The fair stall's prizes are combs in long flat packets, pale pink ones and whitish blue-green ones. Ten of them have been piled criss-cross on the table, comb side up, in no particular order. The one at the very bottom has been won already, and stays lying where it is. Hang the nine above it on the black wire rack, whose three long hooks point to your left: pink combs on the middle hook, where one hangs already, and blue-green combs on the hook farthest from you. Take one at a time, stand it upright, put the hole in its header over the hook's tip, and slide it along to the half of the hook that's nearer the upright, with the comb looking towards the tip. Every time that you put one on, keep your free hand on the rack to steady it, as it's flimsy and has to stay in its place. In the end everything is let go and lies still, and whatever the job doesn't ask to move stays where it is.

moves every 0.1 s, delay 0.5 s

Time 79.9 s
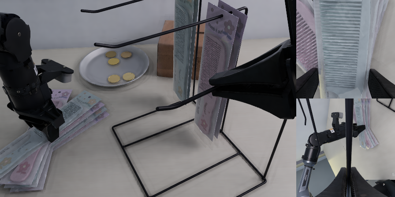C544 R514547298422546542527586456004 L439607336498600496580499439061

L497489498504500500500
L495478497509500500500
L494467497516501501500
L495458502523502501500
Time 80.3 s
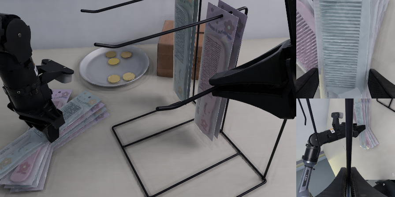C544 R514547298422546542527586456004 L439607336497600496580500439060

L496457505527503501500
L497459505528504500500
L499463505529505499500
L500465505529506498500
L502467505528506496500
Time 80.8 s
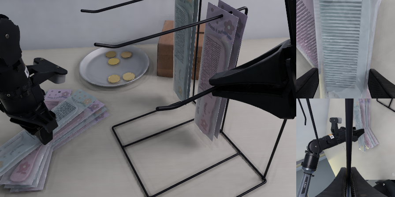C544 R514547298422546542527586456004 L437603332496600503579505439060

L504468505528507495500
L506468505528507493500
L507469505528508491500
L509469505527509489500
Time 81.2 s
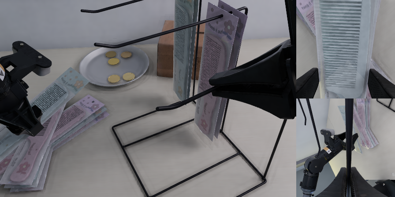C544 R514547298422546542527586456004 L436592331496595530576522439060

L509469505526509488500
L510469505524509485500
L511469504522510484500
L514470504519511481500
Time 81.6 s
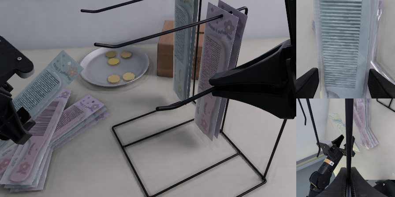C544 R514547298422546542527586456004 L436586330504584554572535441060

L517472503516513479500
L520475502510515478500
L521477503507515477500
L522483504501516478500
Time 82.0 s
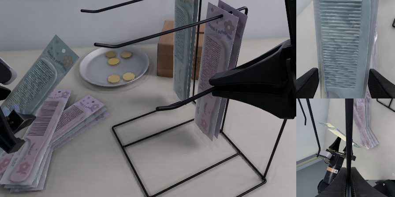C544 R514547298422546542527586456004 L438580329520567571571540442060

L522486505498517479500
L522487507496518481500
L521487510496518482500
L514488509498512488500
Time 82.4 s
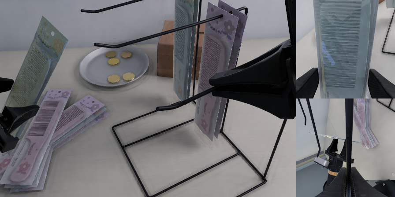C544 R514547298422546542527586456004 L443575329542551575571533438060

L512489509499510491500
L510490510499508493500
L510491511499508493500
L507491510500507494500
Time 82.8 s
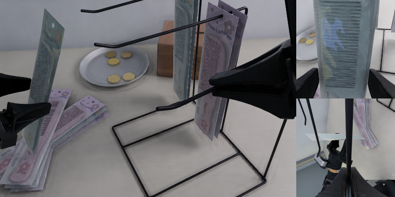C544 R514547298422546542527586456004 L450574329565543562563514424060

L506492509501505495500
L506492509502503497500
L506492510502502497500
L506492511502502498500
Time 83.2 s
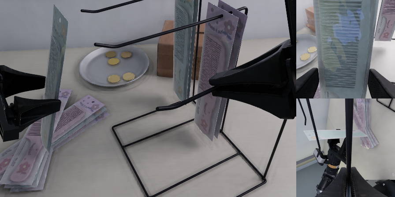C544 R514547298422546542527586456004 L455574330577539551554503416060

L505491510502501498500
L503490509503500498500
L501491507503500498500
L500491507503500498500
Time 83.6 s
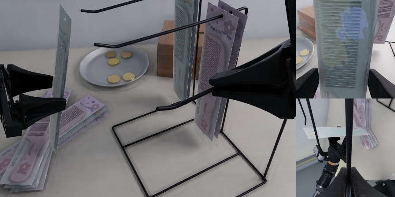C544 R514547298422546542527586456004 L457574331580537547550500413060

L500490508503499498500
L500490508503499498500
L500491507503499499500
L500494504
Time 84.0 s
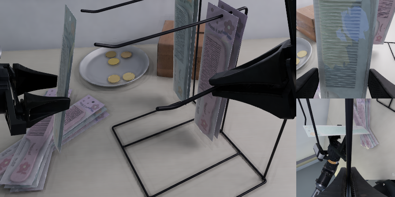C544 R514547298422546542527586456004 L458575331581537545549499413060

L500496502
L500498500
hold
hold
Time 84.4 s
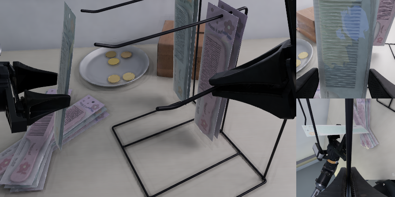C544 R514547298422546542527586456004 L458573333581536546549500413060

hold
L503499502
L505500503
L506501505
L505503505
L503505505
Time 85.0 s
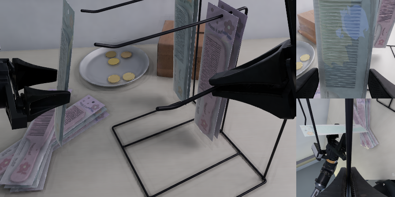C544 R514547298422546542527586456004 L458573333581535546550500413060

L502507504
L501508504
L501508503
L500507503
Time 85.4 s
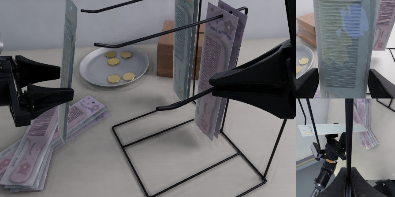C544 R514547298422546542527586456004 L460571334582534546549501413060

L499506502
L498506502
L498506502
L498506502
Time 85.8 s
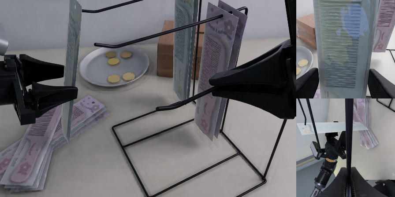C544 R514547298422546542527586456004 L462572334582534546549501413060

L499505501
L499503501
hold
hold
hold
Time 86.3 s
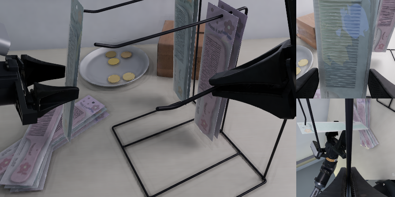C544 R514547298422546542527586456004 L462572335582534546549501413060

hold
L501501500
L503502500
L504502501
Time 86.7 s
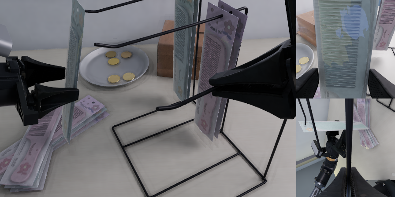C544 R514547298422546542527586456004 L462573335581535547550500413060

L504502502
L504501502
L504501503
L505501503
L506502504
L504501503
L502500502
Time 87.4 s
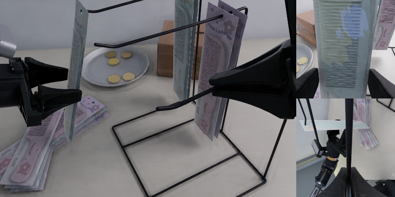C544 R514547298422546542527586456004 L463574335581535546549501413060

hold
hold
hold
L504501502501501498500
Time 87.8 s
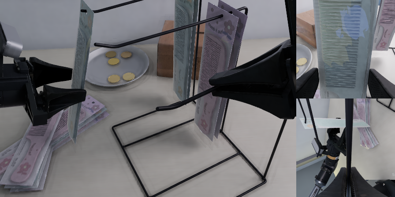C544 R514547298422546542527586456004 L464575336581535546549501413060

L508502504
L512503506502501497500
L514502506502501496500
L515500507502501495500
L517499507502501495500
L521499509503502494500
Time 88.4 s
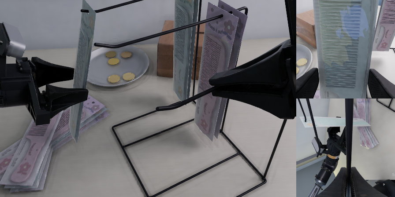C544 R514547298422546542527586456004 L465575337581535547549501413060

L525498511504502494500
L531498514504502492500
L536497517505502491500
L528497513504502493500
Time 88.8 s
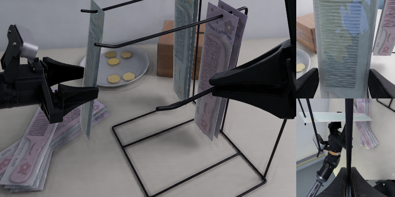C544 R514547298422546542527586456004 L469576340583532547549501413060

L529496513504502493500
L532495515504502493500
L529495513503502493500
L531495514503502493500
